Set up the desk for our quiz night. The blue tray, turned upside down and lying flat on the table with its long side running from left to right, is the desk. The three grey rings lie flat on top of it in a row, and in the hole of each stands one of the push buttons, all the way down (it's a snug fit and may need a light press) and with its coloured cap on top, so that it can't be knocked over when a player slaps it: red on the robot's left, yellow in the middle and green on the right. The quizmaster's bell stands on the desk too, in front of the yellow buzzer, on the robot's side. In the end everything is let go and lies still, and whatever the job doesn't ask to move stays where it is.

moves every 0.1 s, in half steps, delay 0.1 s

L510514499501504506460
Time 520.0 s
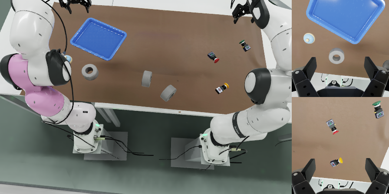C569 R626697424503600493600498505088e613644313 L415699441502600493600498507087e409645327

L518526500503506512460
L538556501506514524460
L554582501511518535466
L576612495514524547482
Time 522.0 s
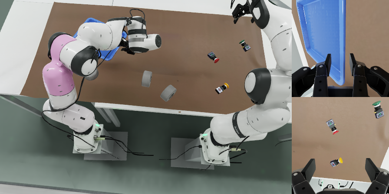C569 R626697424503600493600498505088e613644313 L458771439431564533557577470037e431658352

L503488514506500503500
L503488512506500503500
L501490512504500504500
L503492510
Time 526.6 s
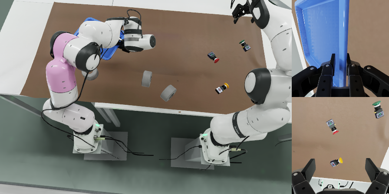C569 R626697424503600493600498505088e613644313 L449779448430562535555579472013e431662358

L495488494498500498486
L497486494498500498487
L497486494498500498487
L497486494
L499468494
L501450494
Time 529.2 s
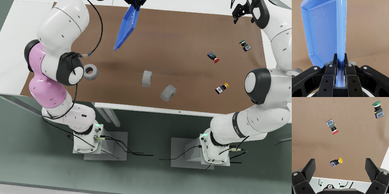C569 R626697424503600493600498505088e613644313 L496689443525597506595476480013e420648337

L609464482478490416490
L608470476480490415490
L602482473480488417490
L596490469481488419490
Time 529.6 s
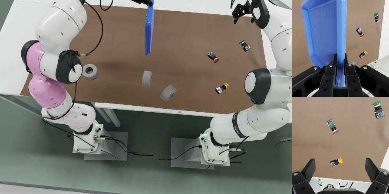C569 R626697424503600493600498505088e613644313 L511685443560580499579440489013e418648337

L575528469484488433490
L558564473489490447490
L534578475493492467490
L522576476496496480490
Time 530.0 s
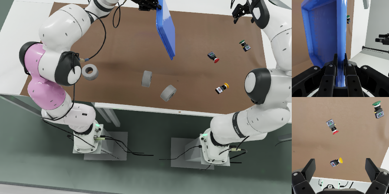C569 R626697424503600493600498505088e613644313 L522694442583555497555417499013e418647335

L518544478499498488490
L518518482501498490490
L521492486501498490490
L523480488501498490490
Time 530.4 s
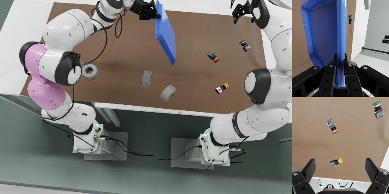C569 R626697424503600493600498505088e613644313 L522704441584555498555416500013e418647335

L523474488501500490490
L523474486501500488490
L523474486501500488490
L523474486499500490490
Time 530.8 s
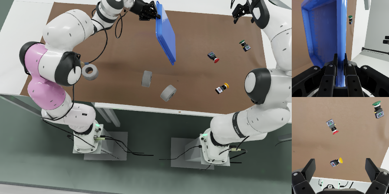C569 R626697424503600493600498505088e613644313 L522704441585553498553415500013e418647334

L517480486499500492490
L511484491
L504490496
hold
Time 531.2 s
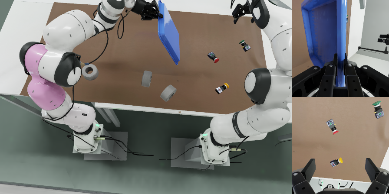C569 R626697424503600493600498505088e613644313 L525701439586551498551414500013e418647334

hold
hold
hold
hold
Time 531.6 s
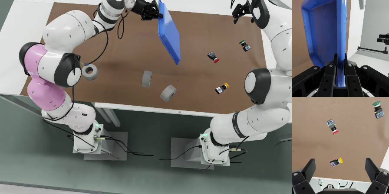C569 R626697424503600493600498505088e613644313 L525701439586550498550414500013e418647333

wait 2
L504512502
L510524501
L516540501
L524550502
L526546502
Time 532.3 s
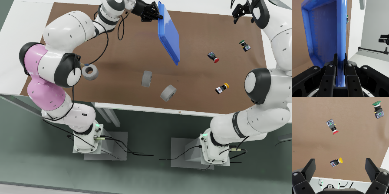C569 R626697424503600493600498505088e613644313 L525705438586551499551414500013e418647334

L526538504
L515522507500502500514
L501512508
L487510507500500500512
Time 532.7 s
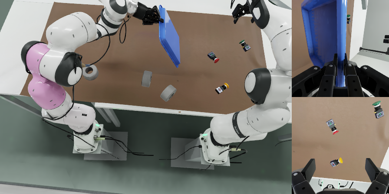C569 R626697424503600493600498505088e613644313 L526709438586551498551414500020e419647335

L472516507
L456526504500500500505
L444534501498502500507
L435544494498504500515
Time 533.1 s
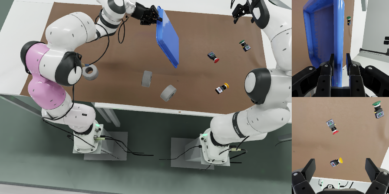C569 R626697424503600493600498505088e613644313 L523710440586550500550414500028e418647335

L431550490498504500509
L427558489498504500516
L426566487498504500509
L428574484496504500516
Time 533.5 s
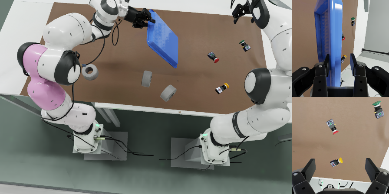C569 R626697424503600493600498505088e613644313 L512718441586550500550414499044e416647335

L430580484496504500508
L432588484496504500508
L433594488
L437602490
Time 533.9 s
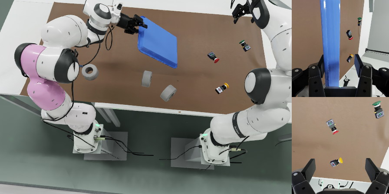C569 R626697424503600493600498505088e613644313 L501730441586551501551414500056e415647336

L443608493496506498500
L451612496496506498500
L460612500496506496500
L470608501496506496500
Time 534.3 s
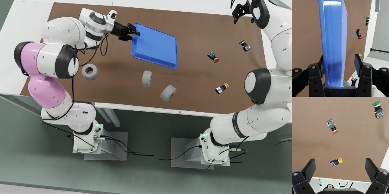C569 R626697424503600493600498505088e613644313 L490745440585552501552415500056e413648340

L476604500498504496500
L482596502
L486590501
L492580503
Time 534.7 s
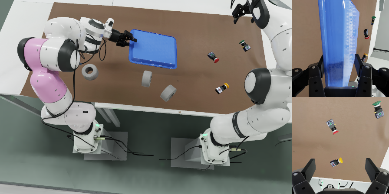C569 R626697424503600493600498505088e613644313 L485762439586551500551414500056e412652348

L496572504
L498560504
L501552506
L505534506
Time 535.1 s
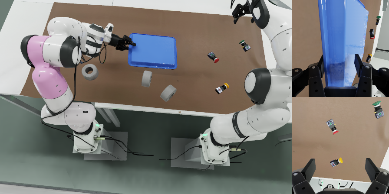C569 R626697424503600493600498505088e613644313 L483770439586551500551414500056e412655353

L507522507
L507512509
L509508509
L509508509
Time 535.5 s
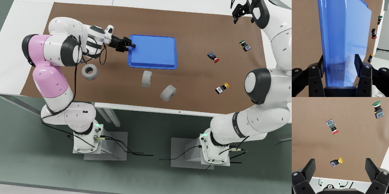C569 R626697424503600493600498505088e613644313 L483772439586551500551414500056e412656354

L509508509
L509508509
L507508509
L507506505
L506502501
L504498498
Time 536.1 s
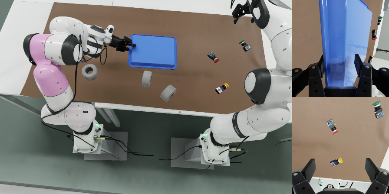C569 R626697424503600493600498505088e613644313 L484774440586551500551414500056e412657356

L501496494
L499496494
L497496494
L497498494
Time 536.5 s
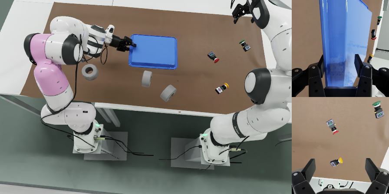C569 R626697424503600493600498505088e613644313 L484774440587550499550413500056e412657357

L497498494
L497498494
L497498494
L496498496
L498498496
L498496496
